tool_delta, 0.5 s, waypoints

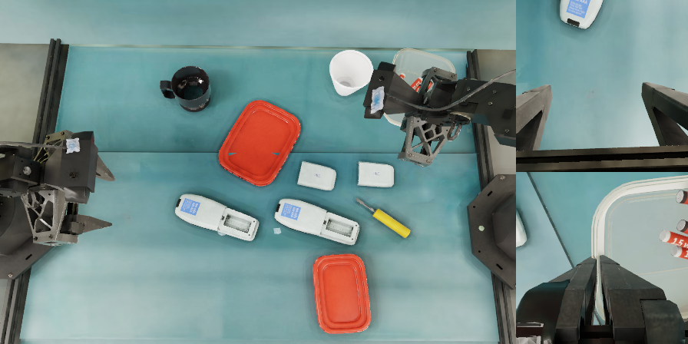R 269 756 314, -3 97 24, 30 -22 93, 1. L -231 678 159, 46 89 1, 2 0 -100, 66. Camera 835, 0 96 29, 100 0 0

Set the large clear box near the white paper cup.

R504495523501496498499 L500500500500500500501
